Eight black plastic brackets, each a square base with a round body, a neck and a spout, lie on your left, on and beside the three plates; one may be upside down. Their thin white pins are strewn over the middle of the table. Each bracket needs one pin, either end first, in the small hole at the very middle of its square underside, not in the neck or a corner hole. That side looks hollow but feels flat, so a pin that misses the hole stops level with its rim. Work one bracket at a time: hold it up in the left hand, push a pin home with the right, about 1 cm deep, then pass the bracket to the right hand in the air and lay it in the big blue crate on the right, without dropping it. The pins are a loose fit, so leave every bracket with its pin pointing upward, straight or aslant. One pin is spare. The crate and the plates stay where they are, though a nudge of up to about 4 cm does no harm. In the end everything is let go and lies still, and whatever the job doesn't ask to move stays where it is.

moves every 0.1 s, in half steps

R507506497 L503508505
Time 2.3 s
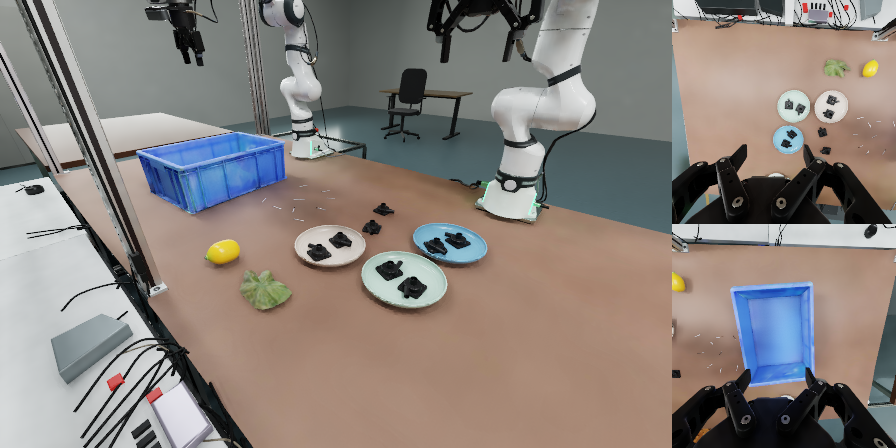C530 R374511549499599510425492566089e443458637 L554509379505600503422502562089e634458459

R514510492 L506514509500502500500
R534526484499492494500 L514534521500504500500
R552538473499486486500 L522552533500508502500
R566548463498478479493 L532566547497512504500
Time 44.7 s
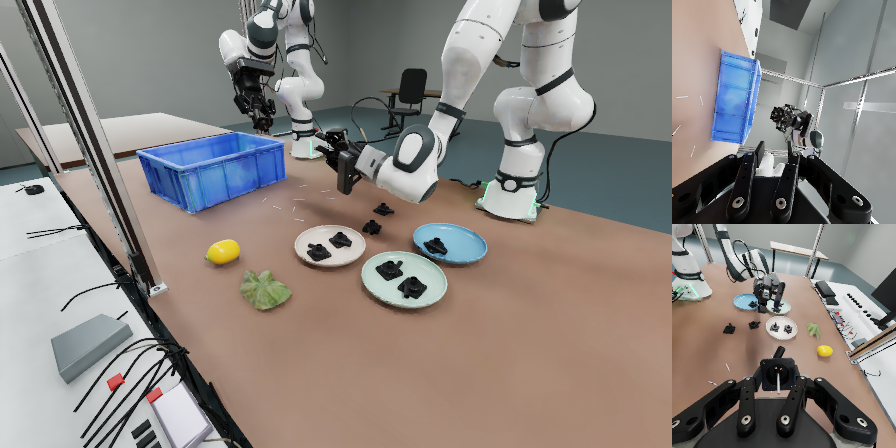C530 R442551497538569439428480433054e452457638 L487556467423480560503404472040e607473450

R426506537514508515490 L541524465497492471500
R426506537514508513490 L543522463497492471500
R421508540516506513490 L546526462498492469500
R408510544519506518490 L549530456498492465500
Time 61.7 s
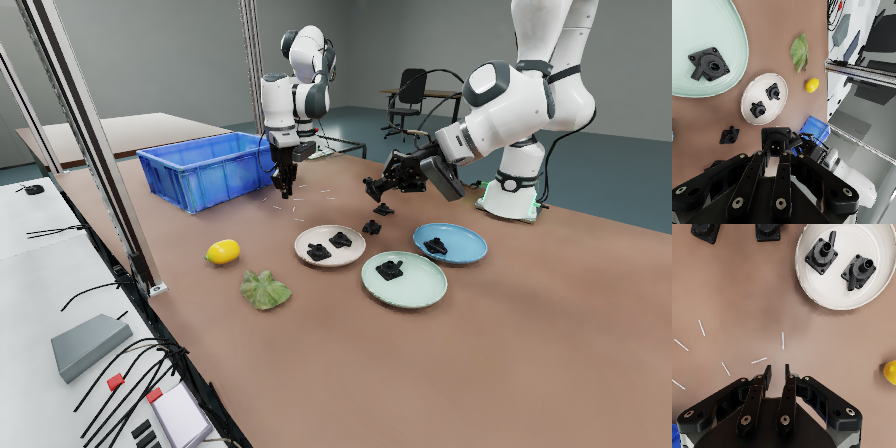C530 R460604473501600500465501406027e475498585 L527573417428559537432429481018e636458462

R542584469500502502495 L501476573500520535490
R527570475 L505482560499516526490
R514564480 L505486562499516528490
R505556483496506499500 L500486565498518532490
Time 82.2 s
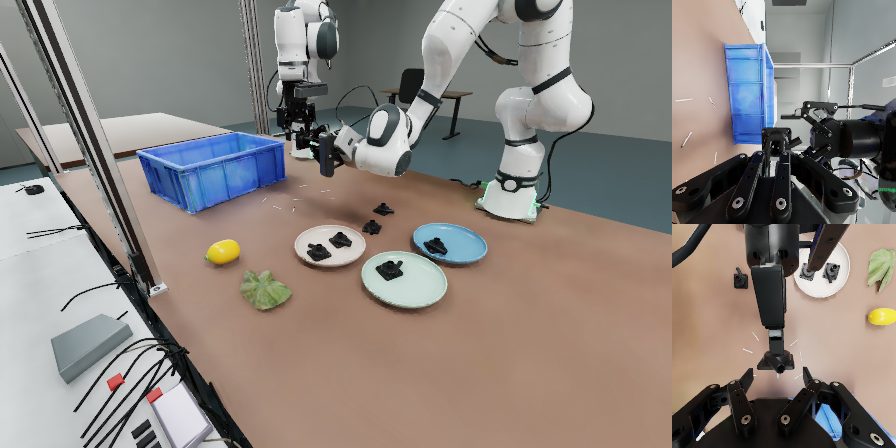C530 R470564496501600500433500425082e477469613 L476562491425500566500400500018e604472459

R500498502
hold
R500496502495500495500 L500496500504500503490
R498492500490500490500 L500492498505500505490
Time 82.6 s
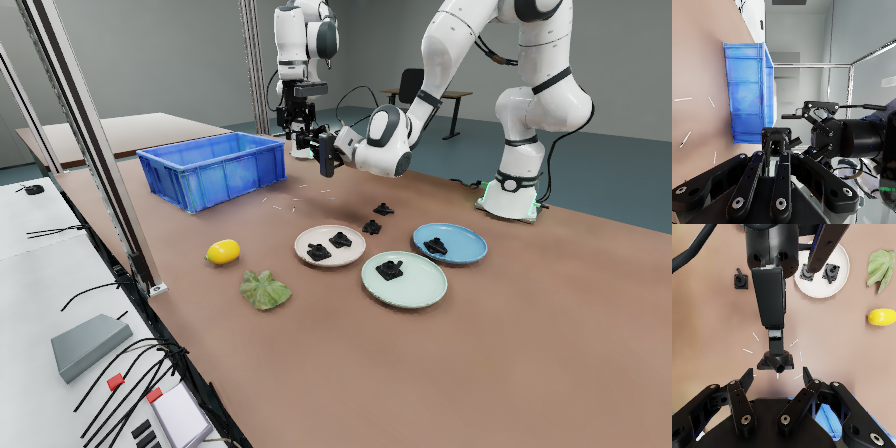C530 R470563496501600500433500425082e476469614 L476562491425500566500400500018e604472459

R499486496480500478500 L501486494509500508490
R501480494471500468500 L500482488510500510490
R499476496466500463500 L501480486512498514490
R498472500465500461500 L499478486512498514490
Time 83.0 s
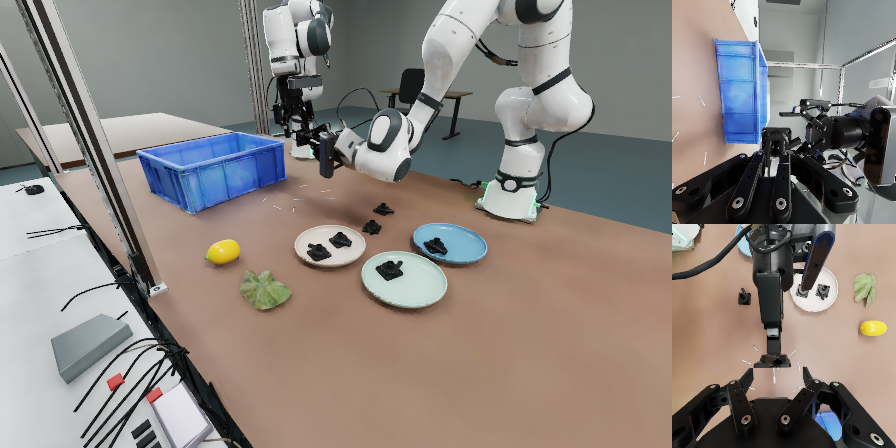C530 R470561494515598486433500426082e471465619 L477559490426492567505400493018e604473457

R498470500465498459500 L499478486511498516490
R500468498465498461500 L496478487509496516490
R503468494465498461500 L496478487509496518490
R506468491464498463500 L496478489511496518490
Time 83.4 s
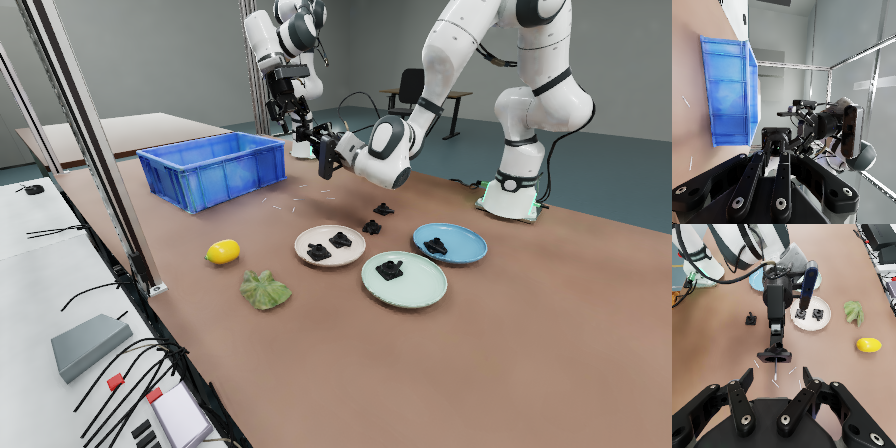C530 R470557493533590471433501426082e465461625 L477556488427483566511401487018e602475455

R506468489464500463500 L496478489511496518490
R505468487462500464500 L496480489511496518490
R503466484462500464500 L494480489511496518490
R501466484463500467500 L494478489511496518490
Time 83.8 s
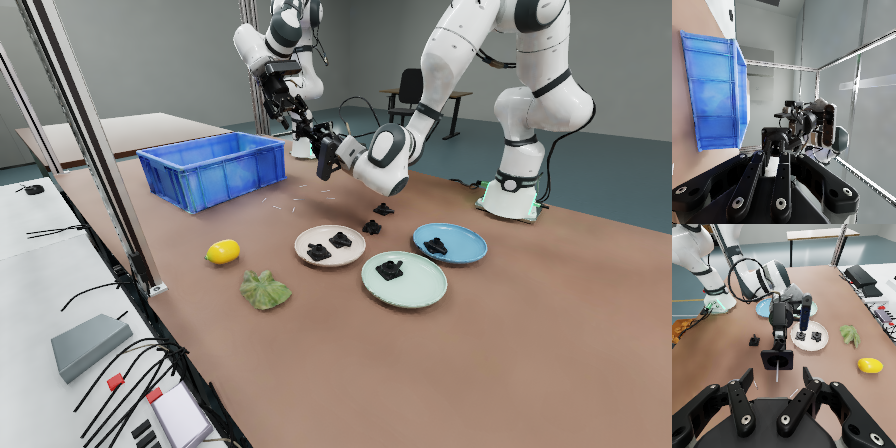C530 R471552491552572455433501426082e461459628 L478552486429472564520404480018e600478452

R501466484463502467500 L494478489511496518490
R503464484463500467500 L494476489511496516490
R506468487467498467500 L496480491509496516490
R504470489471498472500 L495482493508496514490
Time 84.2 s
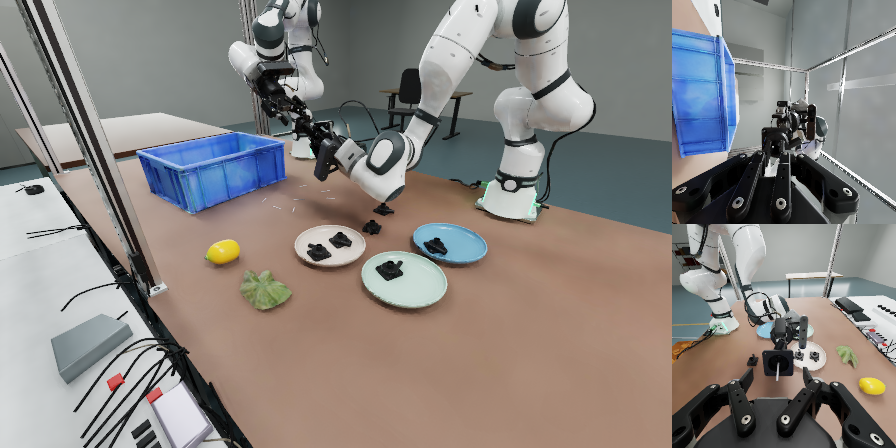C530 R472548489562555444433500426082e459459629 L478549484431464562526407474018e599480450

R502474488478498478500 L495486495506496511490
R500480488481500484500 L494488497504496509490
R502490488488500490500 L496492499503496507490
R503498486493500497500 L496494501501496506490
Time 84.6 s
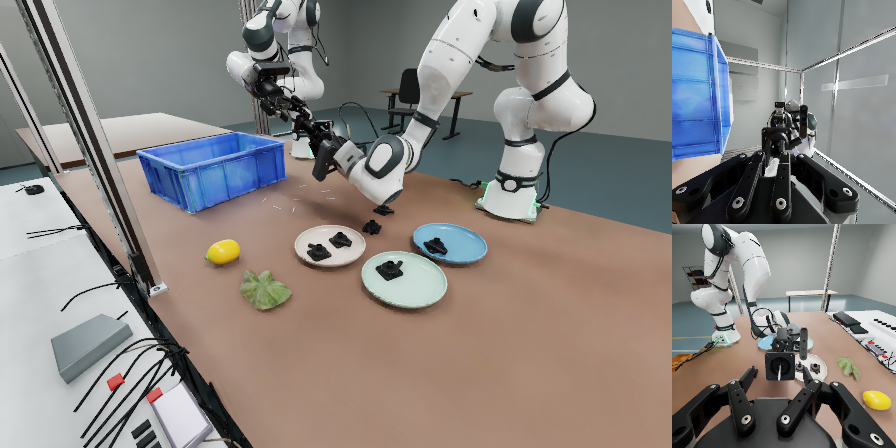C530 R473545488567543439432501426082e458459629 L477547483433459561529409471018e598482448

R505504485 L496496501499496504490
R508506481 L496498501
R508510477 L498498502
R509512473
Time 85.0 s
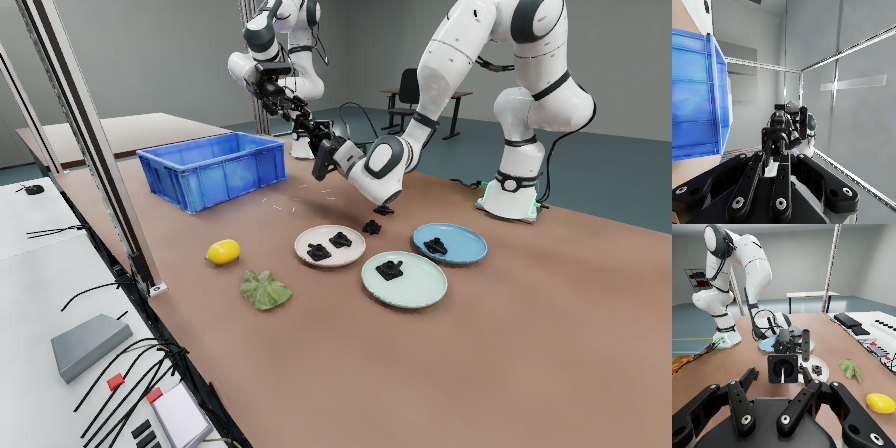C530 R475545488568542439433501426082e459459628 L477547483433458561530409471018e598482448

R505516472
R504516470
R499512471
R497510471
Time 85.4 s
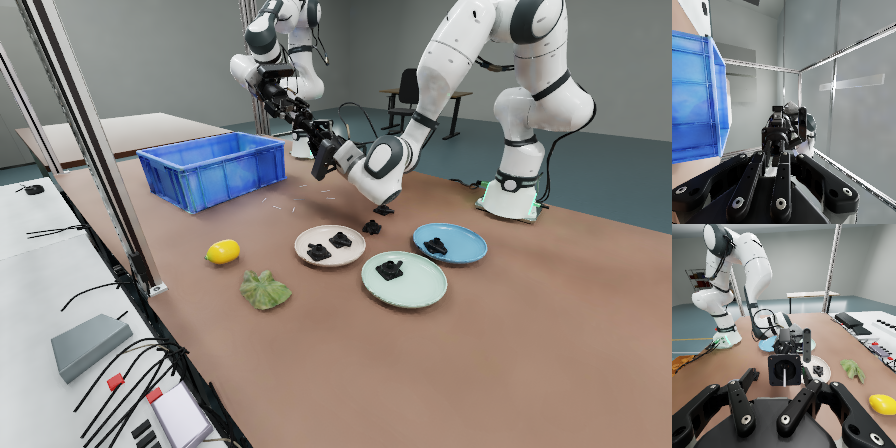C530 R476546488568542439433501426082e459460627 L477547483432457560532409472018e598482448

R497506473
R495506475
R494506477
R494506477
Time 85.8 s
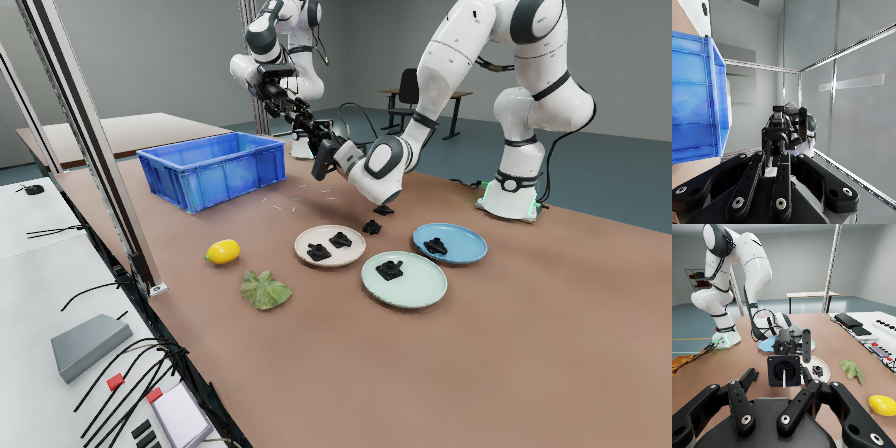C530 R476546487568541439433501426082e460460627 L477547483432457560532409472018e598482448

R494506479498500502460
R495506483498500502460
R498504491498498500460
R500500498500498500460
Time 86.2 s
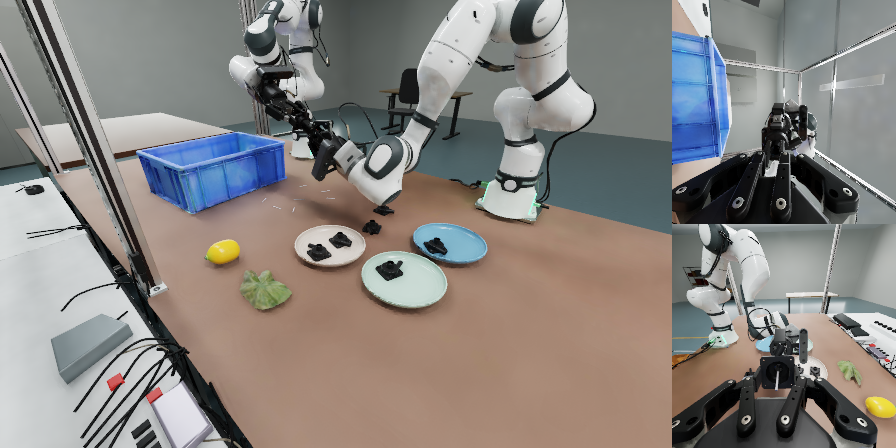C530 R475547484567542439433499426054e461461624 L477547483432458560532409472018e598482448

R500498502500498500460
R501496504500500500460 L501500504
R501496504500500500460 L501500506
R501496504 L501500506
R501496504 L501500504
R501496504 L501500504
R501496504 L501500504
R501496504 L501500504
R501496504 L501500504
R501496504 L501500504
R501496504 L501500504
R501496504 L501500504
R501496504 L501500504
R499496504 L501500504
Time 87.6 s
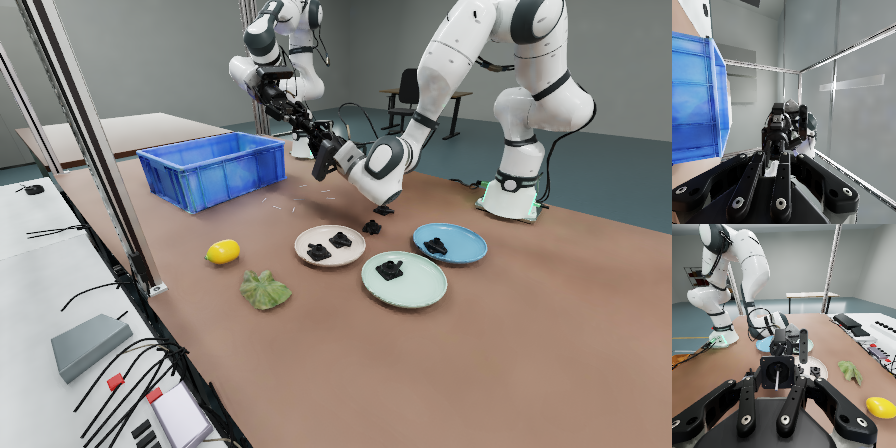C530 R475547484567541439433499426054e461461624 L477547483432458560532409472018e598482448

R500496502
hold
hold
hold
hold
